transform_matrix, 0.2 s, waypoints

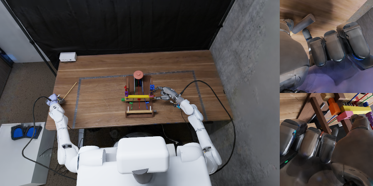R 513 -132 136, 6 76 -64, -100 4 -5, 39, tips -64 -142 237, -60 -189 237, -27 -148 136, -6 -149 133, 15 -156 127. L 562 631 9, 23 -13 -97, 47 88 -1, 22, tips -52 157 227, -52 188 228, -23 156 128, -5 159 123, 14 165 116. Camera -113 17 1304, 48 -2 -87, -4 -100 0
right matrix: 0.014 -0.998 0.060 0.513 -0.645 0.037 0.763 -0.132 -0.764 -0.050 -0.644 0.136; gripper: 0.039; thumb: -0.064 -0.142 0.237; index: -0.060 -0.189 0.237; middle: -0.027 -0.148 0.136; ring: -0.006 -0.149 0.133; little: 0.015 -0.156 0.127
left matrix: -0.853 0.470 0.226 0.562 0.452 0.883 -0.128 0.631 -0.260 -0.006 -0.966 0.009; gripper: 0.022; thumb: -0.052 0.157 0.227; index: -0.052 0.188 0.228; middle: -0.023 0.156 0.128; ring: -0.005 0.159 0.123; little: 0.014 0.165 0.116

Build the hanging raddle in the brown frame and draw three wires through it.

right matrix: 0.014 -0.998 0.060 0.513 -0.646 0.037 0.763 -0.132 -0.763 -0.050 -0.644 0.136; gripper: 0.041; thumb: -0.063 -0.142 0.237; middle: -0.027 -0.148 0.137
left gripper: 0.000; thumb: -0.049 0.162 0.225; index: -0.050 0.182 0.227; ring: -0.004 0.159 0.124
